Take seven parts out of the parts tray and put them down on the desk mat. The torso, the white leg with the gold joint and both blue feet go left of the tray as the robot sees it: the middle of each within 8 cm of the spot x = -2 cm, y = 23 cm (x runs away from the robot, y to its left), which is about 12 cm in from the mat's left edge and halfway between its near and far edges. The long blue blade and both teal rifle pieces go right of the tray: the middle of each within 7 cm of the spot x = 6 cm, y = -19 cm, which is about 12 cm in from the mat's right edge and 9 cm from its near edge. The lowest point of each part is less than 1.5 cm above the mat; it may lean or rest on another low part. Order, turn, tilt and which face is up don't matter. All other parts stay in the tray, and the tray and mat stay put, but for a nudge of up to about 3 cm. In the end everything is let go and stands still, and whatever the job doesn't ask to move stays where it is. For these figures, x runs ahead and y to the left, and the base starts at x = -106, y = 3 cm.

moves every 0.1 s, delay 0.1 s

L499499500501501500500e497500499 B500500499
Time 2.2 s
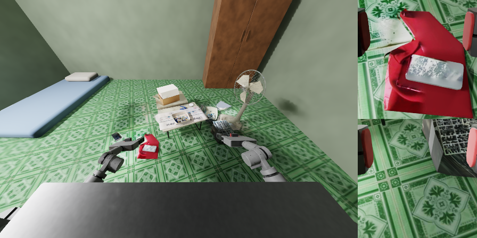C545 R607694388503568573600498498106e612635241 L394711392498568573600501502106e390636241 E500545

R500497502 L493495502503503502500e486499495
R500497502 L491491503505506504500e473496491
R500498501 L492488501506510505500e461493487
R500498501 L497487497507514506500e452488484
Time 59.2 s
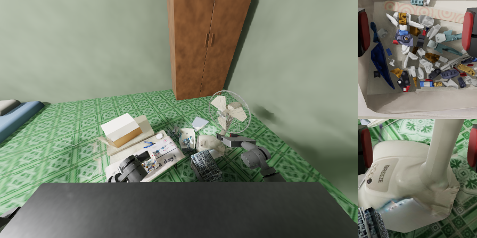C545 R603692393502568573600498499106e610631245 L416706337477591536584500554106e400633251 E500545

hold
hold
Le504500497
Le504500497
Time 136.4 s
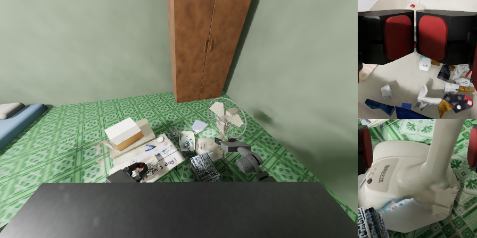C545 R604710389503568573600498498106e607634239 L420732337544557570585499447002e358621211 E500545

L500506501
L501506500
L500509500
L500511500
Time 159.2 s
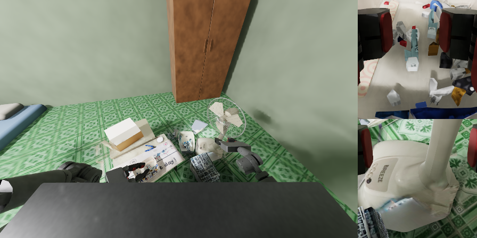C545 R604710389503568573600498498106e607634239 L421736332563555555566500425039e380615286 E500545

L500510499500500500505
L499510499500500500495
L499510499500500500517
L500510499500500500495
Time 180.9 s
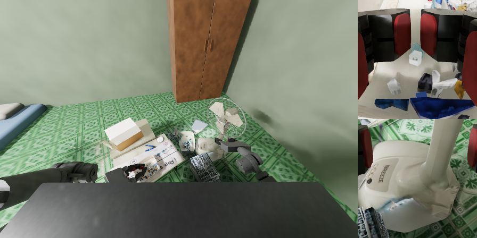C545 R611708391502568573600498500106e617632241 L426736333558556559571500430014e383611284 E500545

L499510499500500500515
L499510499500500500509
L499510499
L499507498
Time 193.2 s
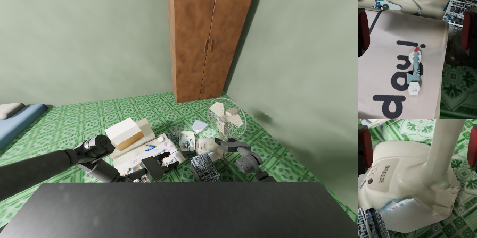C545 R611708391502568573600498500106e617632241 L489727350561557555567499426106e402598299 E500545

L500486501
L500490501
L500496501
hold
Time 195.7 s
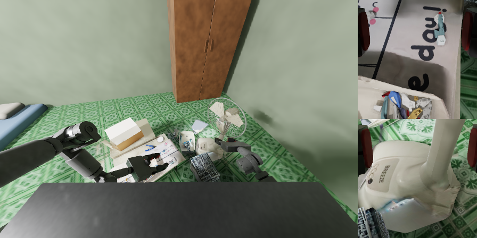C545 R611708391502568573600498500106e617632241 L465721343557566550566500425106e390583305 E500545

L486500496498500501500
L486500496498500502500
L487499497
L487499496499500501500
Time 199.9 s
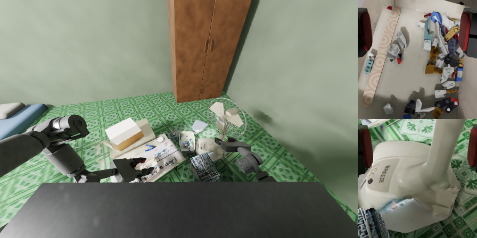C545 R611708391502568573600498500106e617632241 L436724335543578545572500431099e383573307 E500545

L503509503498486501492
L502509504498486501492
L502509504499486501492
L503509503499486501492
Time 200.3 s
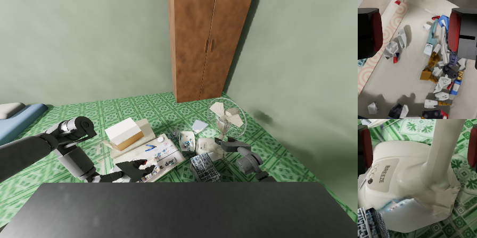C545 R611708391502568573600498500106e617632241 L437728337532579551585499447068e389578307 E500545

L504509503498486501492
L502509502498486501492
L503509503498486501492
L502509503498486501492
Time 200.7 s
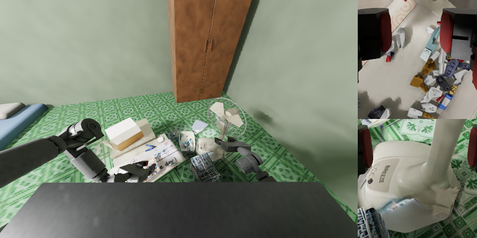C545 R611708391502568573600498500106e617632241 L439732338520581555594500466042e397583306 E500545

L502509503498486501492
L504509503498486501492
L502511500499492500495
L499513499500498500492
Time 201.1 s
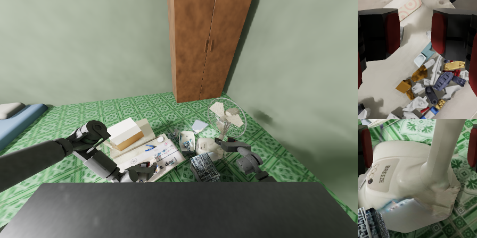C545 R611708391502568573600498499106e617632241 L441735340509582556599500484024e403587305 E500545

L500512498500500500496
L500510499500500500492e494509495
L500509499499500500496e493508495
L500508500
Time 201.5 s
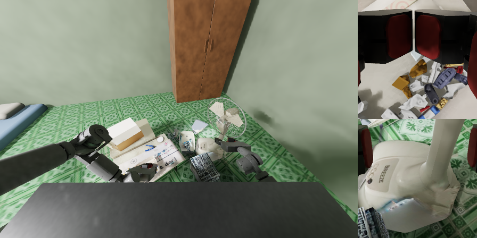C545 R611708391502568573600498500106e617632241 L441740340508582556599500486002e404591303 E500545

L500506500
L501504499500500500506
L496502497500501500500
L491501495500503500500
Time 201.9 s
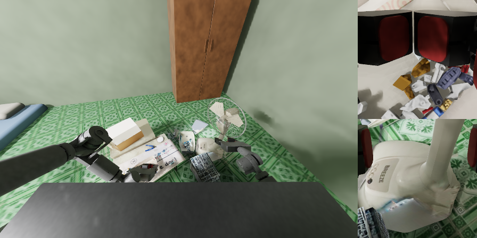C545 R611708391502568573600498500106e617632241 L441742340508582556599500485002e402593302 E500545

L490500494500504500500
L490500494500503500500
L490500494500503500500
L490500494500503500500
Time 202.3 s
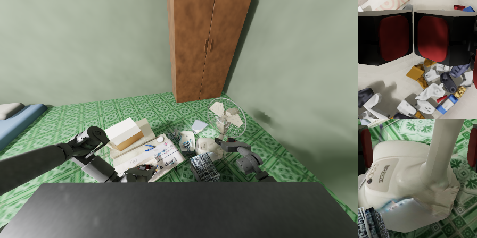C545 R611708391502568573600498500106e617632241 L437742337511582556598500481002e399592302 E500545

L489500496500505500500
L489500497500506500500
L490500497500507500500
L490500497500507500500
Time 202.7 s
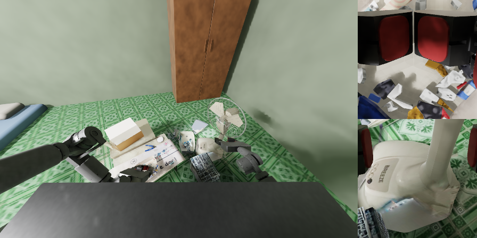C545 R611708391502568573600498500106e617632241 L432742336515582555596500473002e394591302 E500545

L489500498500507500500
L488500499500507500500
L487500500500507500500
L488500500500507500500
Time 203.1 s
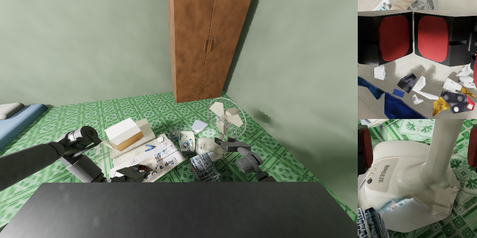C545 R611708391502568573600498500106e617632241 L428742335521582553593500463002e389589302 E500545

L494500500500504500500
hold
L501497499
L502494499
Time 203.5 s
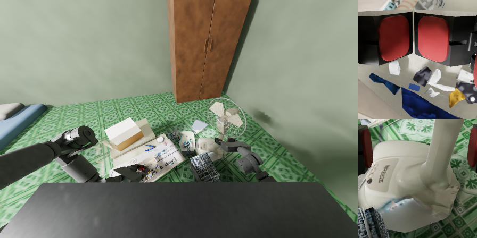C545 R611708391502568573600498500106e617632241 L425742335524582551591500459002e386587302 E500545

L501490500
L500487501
L500486501
L500492501
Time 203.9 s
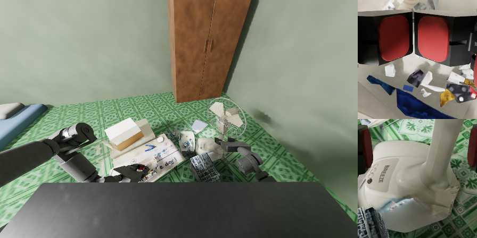C545 R611708391502568573600498500106e617632241 L427738334524583551591499459002e385584303 E500545

L499492501
L498488500
L498486500
L498486500
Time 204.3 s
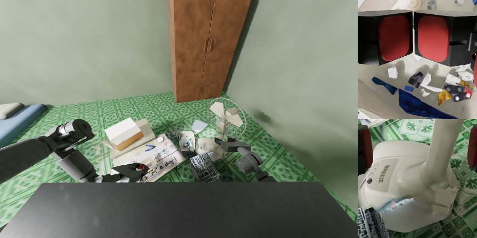C545 R611708391502568573600498500106e617632241 L426733334524583551591499459002e385581305 E500545

L499492500
L504495501504506498500
L508494500508512496500
L510493499509514495500
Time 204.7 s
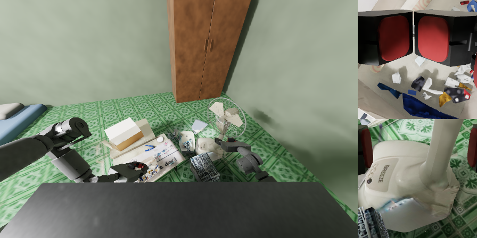C545 R611708391502568573600498499106e617632241 L427729335529580553588499453002e382579304 E500545

L510493499508514495500
L510492500508514494500e479510487
L510492499508514494500e481511486
L511492499507515494500
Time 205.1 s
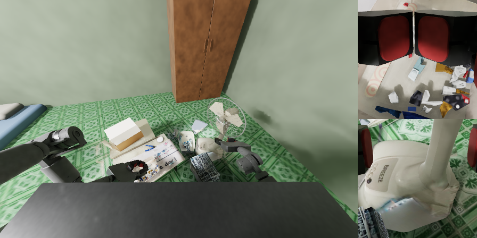C545 R611708391502568573600498500106e617632241 L431726335546570555577500436002e374585299 E500545

L511493498506515493500
L508495498504509496500
L502499499
hold
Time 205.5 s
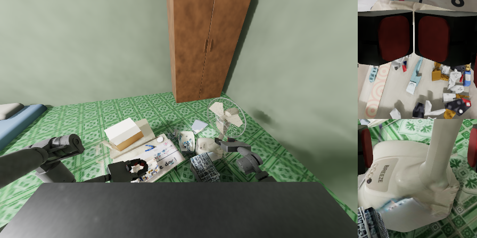C545 R611708391502568573600498500106e617632241 L433724335559563552566500425002e370589295 E500545

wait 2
L496504498501500498514
L492508496503500497505
L492509493503501496500
L492509493503501496500
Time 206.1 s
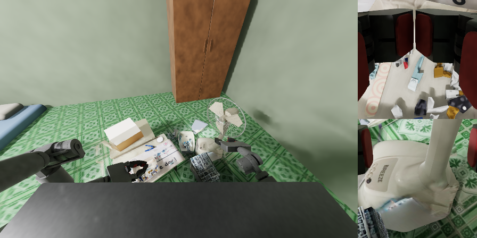C545 R611708391502568573600498500106e617632241 L432726335560559553566500425006e370594291 E500545

L493509493503501497500
L492510493502501497500
L495510496501501498506
L500510497500500499506
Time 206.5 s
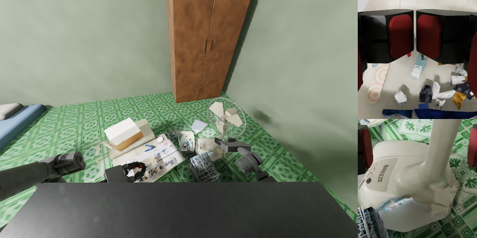C545 R611708391502568573600498500106e617632241 L428730333564554555565500424003e370603283 E500545

L501509499500500500510
L500509499500500500510
L500509500500500500512
L500510499500500500510
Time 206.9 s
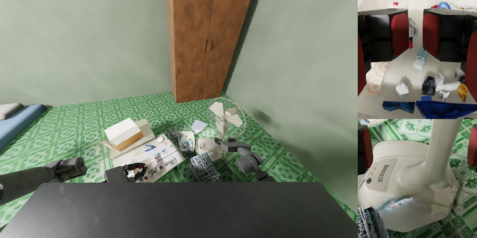C545 R611708391502568573600498500106e617632241 L427734333564554555565500424021e371608280 E500545

L500510499
L501510499
L501509499
L500509499500500500507
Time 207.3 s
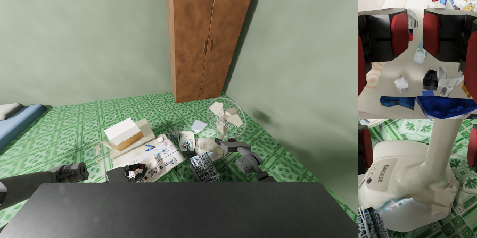C545 R611708391502568573600498500106e617632241 L427737333564554555565500424017e373612276 E500545

L499509499500500500510
L499510498499500500515
L500508498
L499505497500500500506
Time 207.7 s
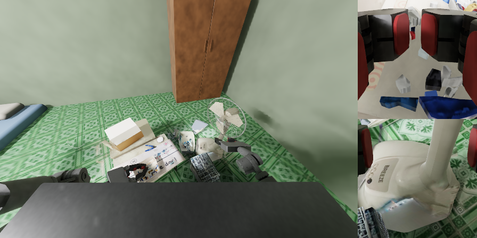C545 R611708391501568573600498500106e617632241 L428739334564552556566500425022e375615272 E500545

L498505497500500500495
L497507496500500501495
L498505498500500501495
L499505497499501501495
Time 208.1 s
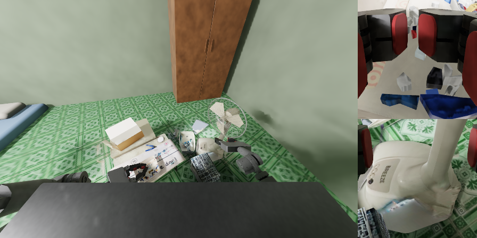C545 R611708391502568573600498500106e617632241 L428740334564551557566500425011e375617270 E500545

L498505498499500501496
L499506494499501501495
L499503497499501501496
L499502498
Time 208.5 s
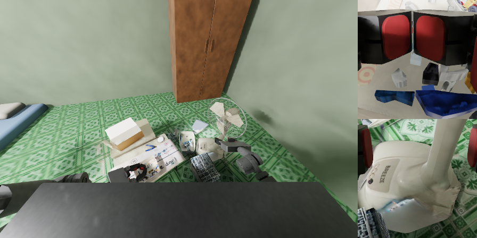C545 R611708391502568573600498500106e617632241 L428741333565552556565500424002e376618269 E500545

hold
L500501499500500500508
hold
hold
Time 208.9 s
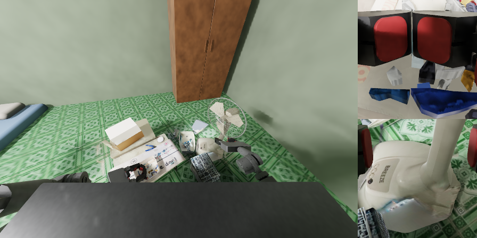C545 R611708391502568573600498500106e617632241 L428742332565553555565500424001e376617270 E500545

hold
hold
L501495501
L502490503
L502493503
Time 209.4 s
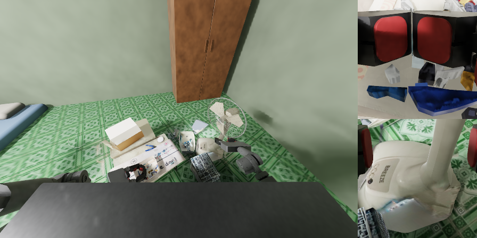C545 R611708391502568573600498500106e617632241 L428741332564553555565499424001e375616271 E500545

L501491501
L500487500
L500489501
L499489502
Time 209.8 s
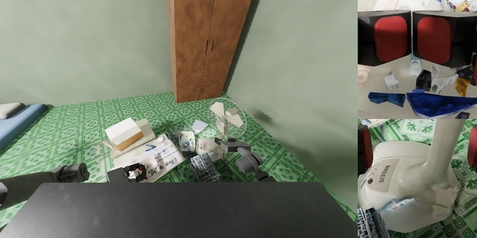C545 R611708391502568573600498500106e617632241 L429738332564554554565499424001e373611277 E500545

L500487501
L499485501
L499491501
L499491502
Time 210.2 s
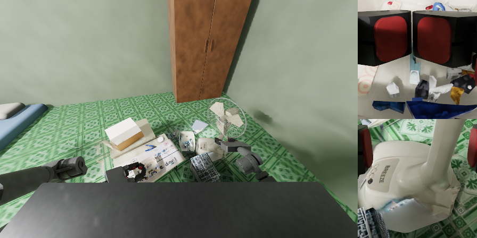C545 R611708391502568573600498500106e617632241 L429733332565554554565499424001e371606281 E500545

L500488501
L500486501
L500489501
L500489501
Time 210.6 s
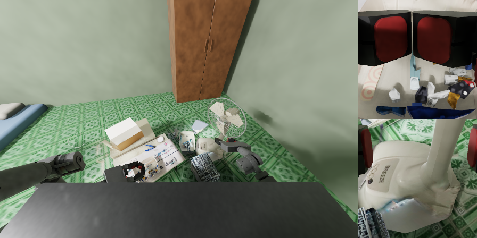C545 R611708391502568573600498500106e617632241 L429728332565554554565499424001e369602284 E500545

L499487501
L500485501
L500485501
L500486501
